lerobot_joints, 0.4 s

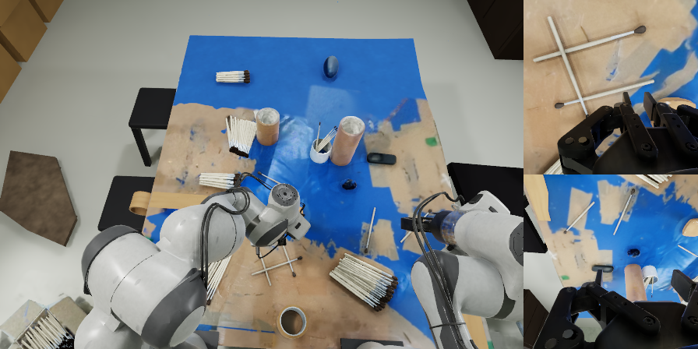R joints -4 -62 -6 -161 -4 126 -9, 346 -350 381, 45 -1 -89, -2 100 -2, 88. L joints -9 10 -26 -141 10 150 38, 398 11 85, 4 0 -100, 99 11 4, 24. Camera 43 51 1140, 49 3 -87, 5 -100 0
{"right_j1.pos": -3.6, "right_j2.pos": -62.3, "right_j3.pos": -6.2, "right_j4.pos": -161.4, "right_j5.pos": -4.2, "right_j6.pos": 126.2, "right_j7.pos": -8.5, "right_grip.pos": 100, "left_j1.pos": -9.4, "left_j2.pos": 10.1, "left_j3.pos": -26.2, "left_j4.pos": -140.6, "left_j5.pos": 10.1, "left_j6.pos": 150.4, "left_j7.pos": 38.3, "left_grip.pos": 27}

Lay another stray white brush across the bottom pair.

{"right_j1.pos": -3.6, "right_j2.pos": -62.3, "right_j3.pos": -6.2, "right_j4.pos": -161.4, "right_j5.pos": -4.2, "right_j6.pos": 126.2, "right_j7.pos": -8.5, "right_grip.pos": 100, "left_j1.pos": -7.1, "left_j2.pos": 18.6, "left_j3.pos": -24.6, "left_j4.pos": -128.4, "left_j5.pos": 13.3, "left_j6.pos": 144.0, "left_j7.pos": 50.2, "left_grip.pos": 27}
